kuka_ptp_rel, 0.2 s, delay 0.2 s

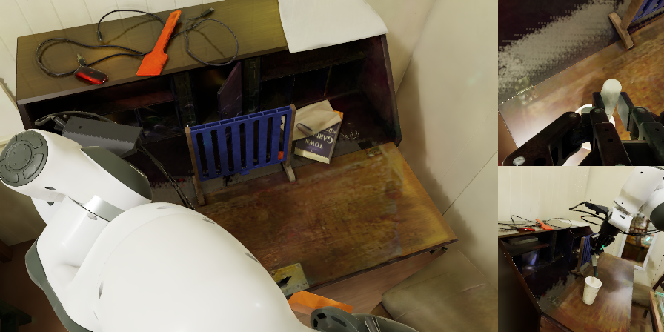R joints 19 -23 -2 -149 -31 140 -110, 467 91 241, 37 -20 -91, -51 -86 -1, 19. Camera -4 4 908, 55 -20 -81, -34 -94 0

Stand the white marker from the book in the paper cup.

PTP_REL {A1 0.02, A2 0.04, A3 0.00, A4 0.06, A5 -0.01, A6 -0.03, A7 0.02}
GRIP(0.0)
